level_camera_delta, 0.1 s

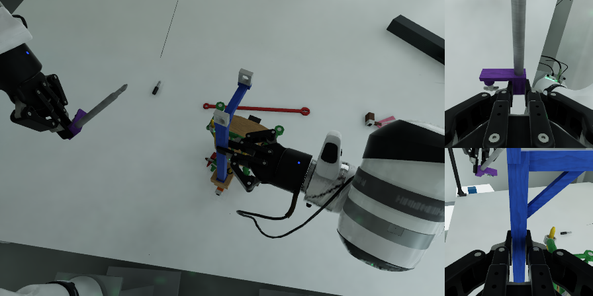R 9 429 219, -88 18 44, 45 -1 89, 17. L -298 402 242, 19 94 -29, 14 -32 -94, 19. Camera 756, 1 89 45, 100 -1 0

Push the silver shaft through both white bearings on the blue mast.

R500500500500500500484 L537474474488483501481
